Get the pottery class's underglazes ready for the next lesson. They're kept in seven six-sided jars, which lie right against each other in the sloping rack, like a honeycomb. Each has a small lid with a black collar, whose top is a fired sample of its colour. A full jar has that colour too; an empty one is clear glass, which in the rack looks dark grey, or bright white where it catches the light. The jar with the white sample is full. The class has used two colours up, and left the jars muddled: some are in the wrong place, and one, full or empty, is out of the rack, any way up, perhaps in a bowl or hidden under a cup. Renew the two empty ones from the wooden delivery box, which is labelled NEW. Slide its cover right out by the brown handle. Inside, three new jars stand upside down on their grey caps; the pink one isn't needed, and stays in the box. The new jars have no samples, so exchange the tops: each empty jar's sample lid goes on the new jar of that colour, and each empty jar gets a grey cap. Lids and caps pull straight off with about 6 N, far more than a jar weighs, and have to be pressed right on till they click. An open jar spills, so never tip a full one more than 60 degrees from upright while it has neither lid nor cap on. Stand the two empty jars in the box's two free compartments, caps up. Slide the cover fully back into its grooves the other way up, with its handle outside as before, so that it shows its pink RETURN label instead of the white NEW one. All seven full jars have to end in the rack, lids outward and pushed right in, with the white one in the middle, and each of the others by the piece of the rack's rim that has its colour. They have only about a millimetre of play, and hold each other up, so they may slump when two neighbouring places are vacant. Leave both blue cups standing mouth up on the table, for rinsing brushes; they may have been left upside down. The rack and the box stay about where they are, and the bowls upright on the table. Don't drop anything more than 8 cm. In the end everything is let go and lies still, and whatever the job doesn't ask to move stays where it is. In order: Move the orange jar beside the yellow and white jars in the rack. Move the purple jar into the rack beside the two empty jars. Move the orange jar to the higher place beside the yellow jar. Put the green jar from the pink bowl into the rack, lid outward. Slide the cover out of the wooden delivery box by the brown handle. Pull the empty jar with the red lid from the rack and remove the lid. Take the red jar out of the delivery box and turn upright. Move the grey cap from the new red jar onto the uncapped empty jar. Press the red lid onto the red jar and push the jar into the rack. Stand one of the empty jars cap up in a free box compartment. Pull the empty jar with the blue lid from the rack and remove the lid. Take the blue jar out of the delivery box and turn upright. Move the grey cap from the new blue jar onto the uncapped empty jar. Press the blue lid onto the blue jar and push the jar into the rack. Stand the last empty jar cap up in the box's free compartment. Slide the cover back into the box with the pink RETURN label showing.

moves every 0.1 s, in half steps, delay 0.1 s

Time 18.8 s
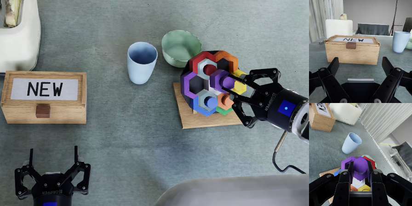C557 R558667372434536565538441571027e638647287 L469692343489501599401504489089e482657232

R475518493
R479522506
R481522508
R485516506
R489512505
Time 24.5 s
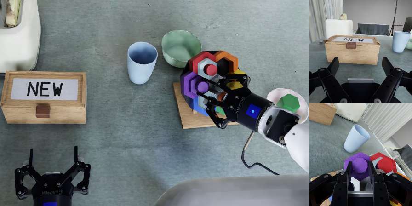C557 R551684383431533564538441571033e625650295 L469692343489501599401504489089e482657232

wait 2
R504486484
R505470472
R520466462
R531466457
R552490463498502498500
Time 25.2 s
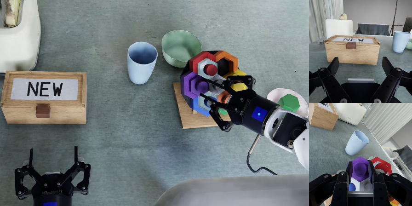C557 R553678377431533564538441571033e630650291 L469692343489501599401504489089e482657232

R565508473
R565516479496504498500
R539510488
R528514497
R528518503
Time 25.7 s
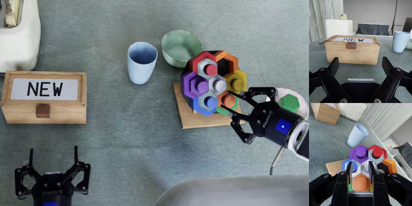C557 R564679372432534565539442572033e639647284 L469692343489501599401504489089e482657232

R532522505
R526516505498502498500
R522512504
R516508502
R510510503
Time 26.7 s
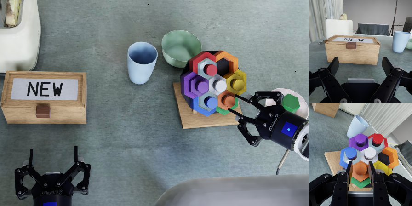C557 R570685374433535565539442572033e639647284 L469692343489501599401504489089e482657232

R500502504
hold
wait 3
R497510508
R497516512
R497514514
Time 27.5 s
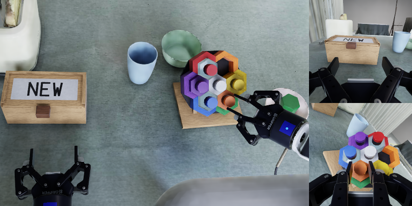C557 R570687375433535565539442572033e638647286 L469692343489501599401504489089e482657232

R497510512
R497508510
R497508508
R499508508
R499508506
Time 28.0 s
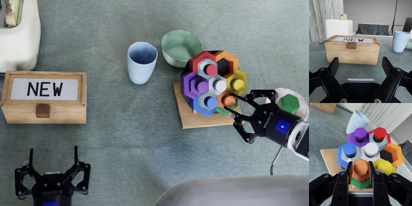C557 R569690378433535565539442572033e636648288 L469692343489501599401504489089e482657232

R499506508
R497506506
R498502504500502498467
R500500500500502498467
R500500500500500500474
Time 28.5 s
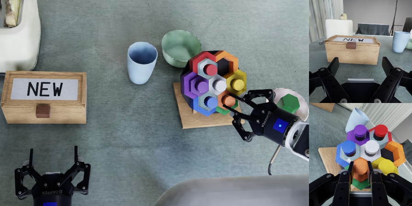C557 R569691379433536565539442572027e634648289 L469692343489501599401504489089e482657232

R500500500500500500474
R500500500500500500474
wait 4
R503490490
R504478480
R507468471
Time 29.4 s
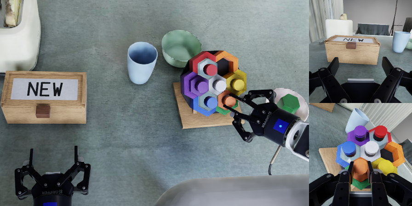C557 R569690378434536565539442572027e635648288 L469692343489501599401504489089e482657232

R508464467
R508458461
R509452457
R509436473
R507420491
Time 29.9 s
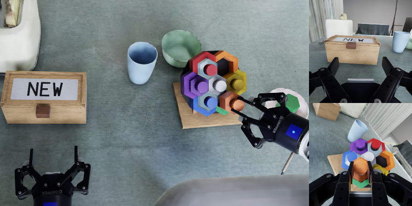C557 R570679369433536565539442572028e642645282 L469692343489501599401504489089e482657232

R500418536
R492428572
R492456574
R493484549
R495504532
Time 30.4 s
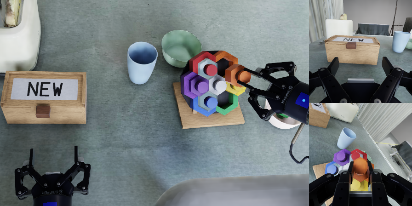C557 R570665379433536565539442572028e643642289 L469692343489501599401504489089e482657232

R495504526
R496502518
R497504512
R497508510
R497508508
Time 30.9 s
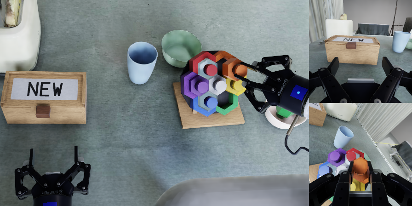C557 R569666384433536565539442572028e640643293 L469692343489501599401504489089e482657232

R497506508
R499506508
R499506508
R497504506
hold
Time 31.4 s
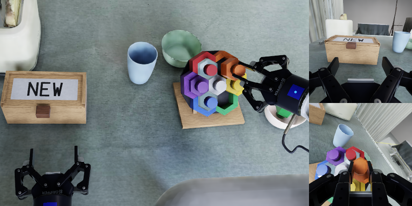C557 R568668386433536565539442572028e639643294 L469692343489501599401504489089e482657232

hold
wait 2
R500502504502496504490
R499506506503494506490
R500506504
R500506504
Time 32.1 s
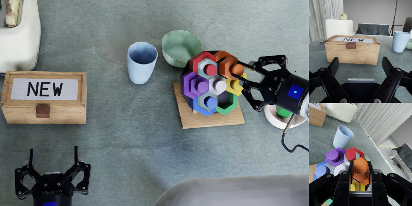C557 R568669386431533564539442572028e638643295 L469692343489501599401504489089e482657232

R499506506
R499508508
R497506506
R498506504
R498506504e501494508
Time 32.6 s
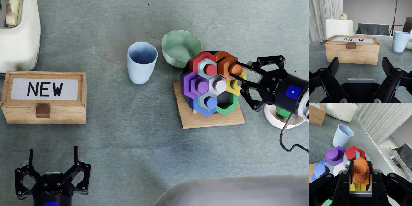C557 R568671388431533564538442572028e637643296 L469692343489501599401504489089e482657232

R498506504e503494508
R500506504
R500508504
R499508506
R497508506
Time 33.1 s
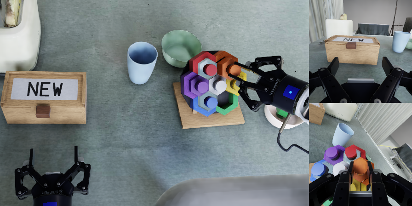C557 R568672389431533564539442572028e637643297 L469692343489501599401504489089e482657232

R497508506
R497508506
R498506504
R500506504
R499506506
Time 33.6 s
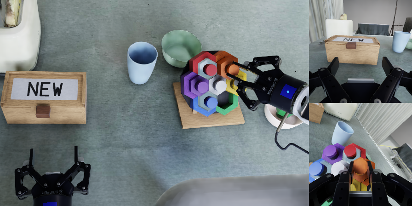C557 R567674390431533564539442572028e636643299 L469692343489501599401504489089e482657232

R499508508
R499506506
R497506506
R497508506
R499508506
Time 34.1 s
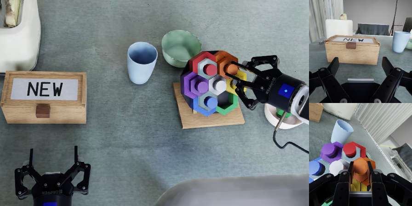C557 R567676392431533564539442572028e634643300 L469692343489501599401504489089e482657232

R499506506
R499508506
R499508506
R500506504
R500504504
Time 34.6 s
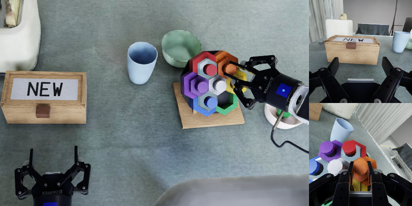C557 R567677393431533564539442572028e633643301 L469692343489501599401504489089e482657232

R500504504
hold
hold
R500500500
hold
hold
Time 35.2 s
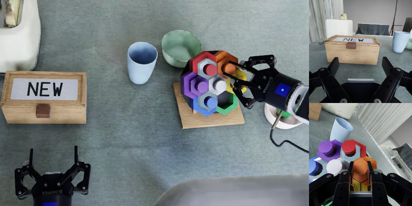C557 R566678394431533564539442572028e632643302 L469692343489501599401504489089e482657232

hold
R500500500500500500514
R500500500500500500506
hold
hold
hold
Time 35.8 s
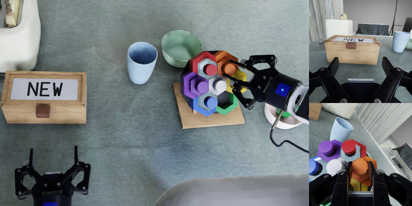C557 R566678394431533564539442572033e633643301 L469692343489501599401504489089e482657232

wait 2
R502484486
R505468470
R514462463494504499531
R518464464488508499531
R529470471482514498521
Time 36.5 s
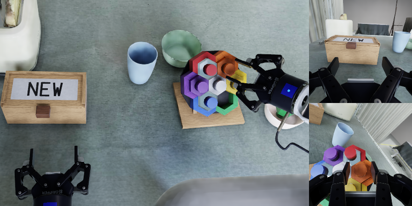C557 R567671388432535564540444573051e637643297 L469692343489501599401504489089e482657232

R543480476476518497505
R552488481474520497500
R558494488472522497500
R563500493472522497500
R565504497474520497500
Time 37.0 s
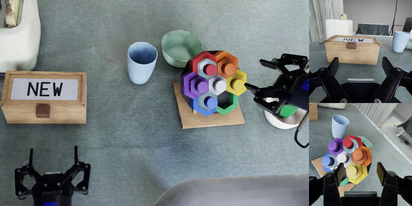C557 R579668384444552565553461576064e644640292 L469692343489501599401504489089e482657232

R566510499474520497500
R568512501474522497500
R568518503472522497500
R568520505472522497500
R566522507474522497500
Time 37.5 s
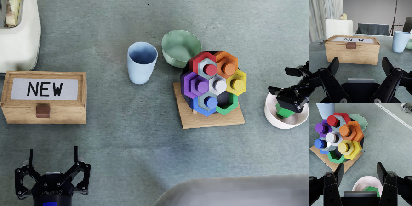C557 R595672383457569559566479572064e647637292 L469692343489501599401504489089e482657232

R564526507474522497500
R555530508474522497500
R547528509478520498500
R530522505484512498500
R516522502486510498500
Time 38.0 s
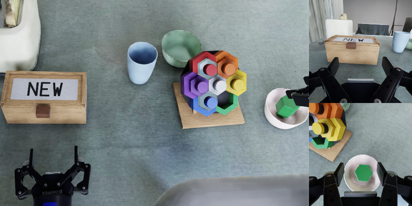C557 R609680384469582548578493562064e647635296 L469692343489501599401504489089e482657232

R510524503488510499500
R508522503490508501500
R506518501492506501500
R504512500494504499500
R500510500
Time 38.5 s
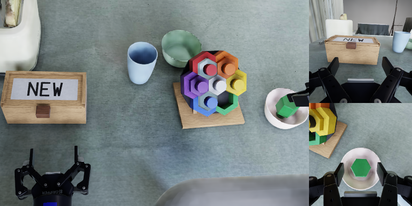C557 R612685385473586543582498557064e645636298 L469692343489501599401504489089e482657232

R500510500
R500512500
R498512500
R498512498498500500500
R498510498
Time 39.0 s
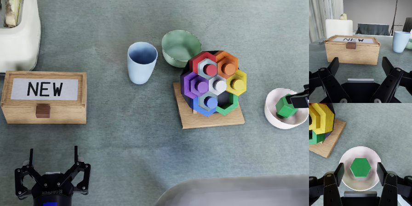C557 R612687385474587542583498556064e644636298 L469692343489501599401504489089e482657232

R500506500
hold
hold
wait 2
R498514500
R498530502
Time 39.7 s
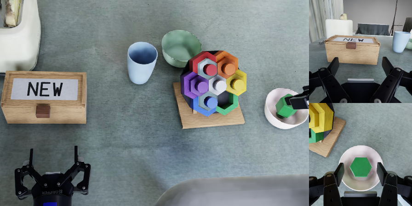C557 R612689385474587542583498556064e644637299 L469692343489501599401504489089e482657232

R496536500
R498530498
R498518498
R500516498
R500518500
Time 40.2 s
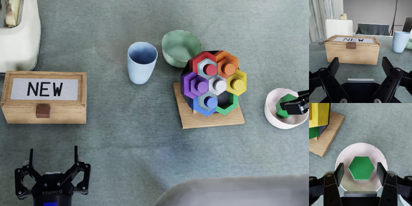C557 R612695385474587542583498556064e642638299 L469692343489501599401504489089e482657232

R500518498
R500512500
R500510500
R500510500
R500510500
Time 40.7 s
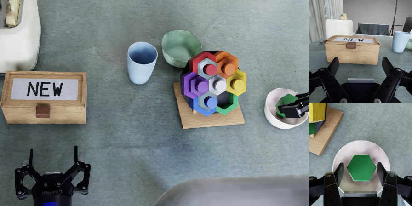C557 R612699385474587542583498556064e641639299 L469692343489501599401504489089e482657232

R500510500
R498508500
R498504500500502500460
R500502500500502500460
R500500498500500500460
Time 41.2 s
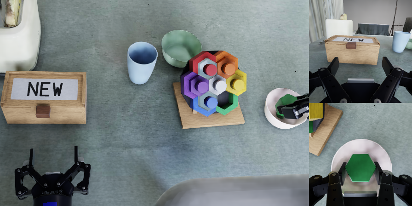C557 R612701385474587542583498555053e640639299 L469692343489501599401504489089e482657232

R500500498500500500460
R500500498500500500460
hold
hold
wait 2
R502480500 L512492503501506506460
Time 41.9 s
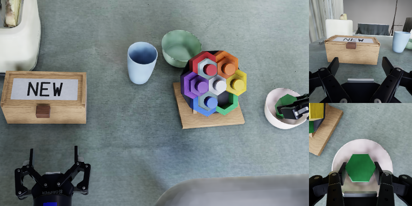C557 R612701385474587542583498556053e640639299 L469692343489501599401504489089e481657232

R502460500 L523482507505512511460
R502444504 L535472510506518517464
R502442504 L541468512508524521484
R500444498501500506490 L539466512510526523494
R501446494501500510490 L535466512509526525500
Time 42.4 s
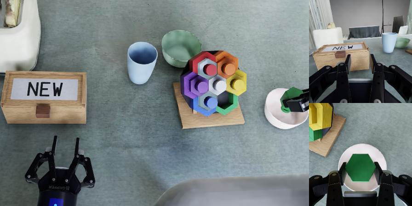C557 R611690384473587541583500556053e644637298 L477687345504496600400491503043e478657232

R493450473502502518490 L535468510509524525500
R483452456503502528490 L533470510509522525500
R488474464500500520490 L521480506506514515500
R484480464498502518490 L517482506506514515500
R467472456499504526490 L525480507508518521500
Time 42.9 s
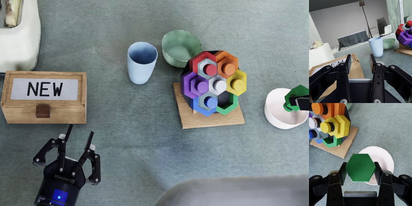C557 R608680377458581542582514555053e649636291 L484680347522492597406472519042e471656234

R474480461500502522490 L519480508506514517500
R468484462498502522490 L521480506506514517500
R456478459497502528490 L525478507508516521500
R462482464496502522490 L519482506506514517500
R457486467496504522490 L521482506506514517500
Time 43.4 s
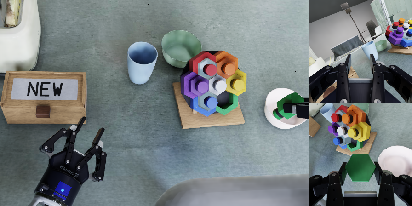C557 R599674367443571541578533553053e650638282 L490675348536491593415455529042e465655237

R445482466495504528490 L525480507508516521500
R453486471495502524490 L521482508506512517500
R450486475494502521490 L521484506506512519500
R438482475491504525490 L527480507508514523500
R444484478493504523490e470528483 L521482506508512519500
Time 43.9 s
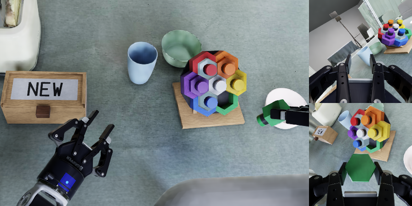C557 R587670359430560540571551548053e647642276 L496671350548493587428440535042e461653240

R444486482494502521490e465530488 L523482507508512517500
R435484485489504525490 L529482507508514521500
R437484487491504523490 L525480507508512519500
R435484491492502521490 L525482507508512517500
R428484492489502523490 L531484507508512519500
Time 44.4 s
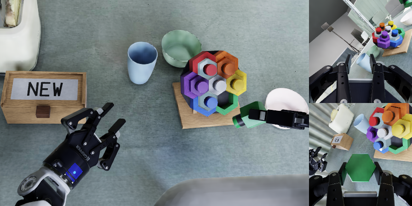C557 R572667355421549538561568541053e639649273 L502667351558496581443426537042e457652244

R428482494489502523490 L531482509508510519500
R430482500488502521490 L529482507508510517500
R427482504488502521490 L531484507506510517500e485494525
R423480506488502521490 L531486509506508517500
R425482506488500521490 L527486507505506511500
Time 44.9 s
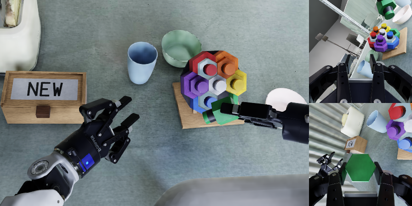C557 R555664354414538535548582530053e628655276 L510663353565501576459416537042e454652249

R424480510488500519490 L522490504
R428480510488502517490 L520492504
R453484507495500512490 L514496503
R461486506495500510490 L506496501
R459486508493500509490
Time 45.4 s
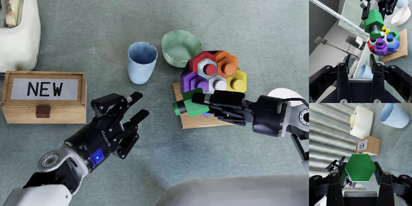C557 R540661356410530533538590522053e616658280 L514662354567502574463415536042e455652252

R455484505493498509490
R465488504495500508490
R472490503495500506490
R478492502
R482492502498500504490
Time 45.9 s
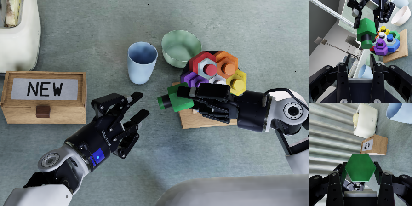C557 R532659357409526531532593516053e610659282 L514661354567502574463415536042e455652252

R486492502
R486492500
R486492500500498504490
R486494500
R488494501498500502490
